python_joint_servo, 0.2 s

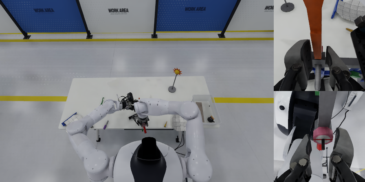R joints 21 -86 -27 -84 47 50 60, 343 8 182, -15 -4 -99, 30 -95 -1, 36. L joints 12 -46 4 -77 31 -36 11, 505 52 221, 24 -92 -29, -97 -26 1, 21. Camera -94 26 1335, 55 3 -84, 2 -100 -3
right.servo_j([0.375, -1.499, -0.475, -1.470, 0.819, 0.881, 1.045])
right.gripper.move(0.036)
left.servo_j([0.208, -0.798, 0.061, -1.345, 0.536, -0.621, 0.197])
left.gripper.move(0.021)

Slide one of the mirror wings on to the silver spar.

right.servo_j([0.386, -1.498, -0.473, -1.473, 0.821, 0.883, 1.053])
right.gripper.move(0.037)
left.servo_j([0.207, -0.783, 0.058, -1.354, 0.539, -0.623, 0.207])
left.gripper.move(0.022)
